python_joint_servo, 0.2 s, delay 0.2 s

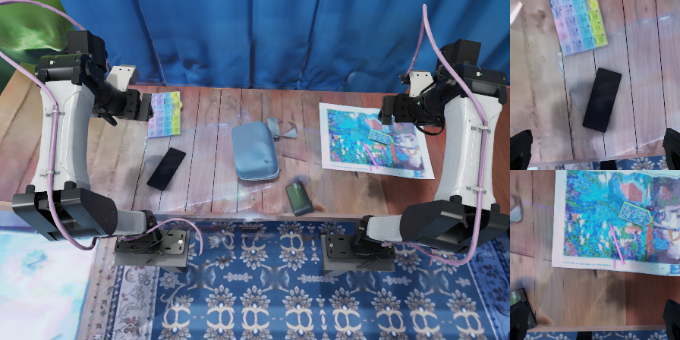R joints -13 74 90 -80 -5 -11, 269 -357 310, 45 -1 -89, -2 -100 0, 90. L joints 8 75 87 -79 6 11, 274 334 293, 41 -4 -91, -7 -100 1, 90. Camera -189 20 854, 47 -1 -88, 2 -100 2
right.servo_j([-0.228, 1.289, 1.573, -1.393, -0.094, -0.192])
right.gripper.move(0.090)
left.servo_j([0.147, 1.300, 1.520, -1.371, 0.099, 0.196])
left.gripper.move(0.090)

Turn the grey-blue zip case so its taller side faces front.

left.servo_j([-0.030, 1.268, 1.393, -1.319, 0.139, 0.253])
